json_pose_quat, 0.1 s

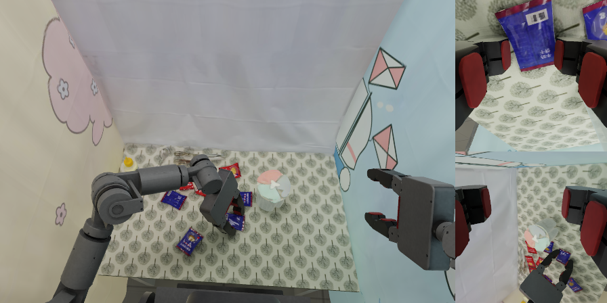R 380 -398 439, 56 1 -83, -83 -3 -56, 106. L 399 -3 22, -10 -27 -96, 92 -40 2, 72. Camera 37 11 1261, 49 3 -87, 6 -100 0
{"right": {"position": [0.380, -0.398, 0.439], "rotation": [0.207, -0.688, 0.664, -0.208], "gripper": 0.106}, "left": {"position": [0.399, -0.003, 0.022], "rotation": [0.087, 0.828, 0.541, -0.115], "gripper": 0.072}}

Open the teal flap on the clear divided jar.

{"right": {"rotation": [0.207, -0.687, 0.664, -0.209]}, "left": {"position": [0.394, -0.001, 0.020], "rotation": [0.078, 0.868, 0.475, -0.122], "gripper": 0.074}}
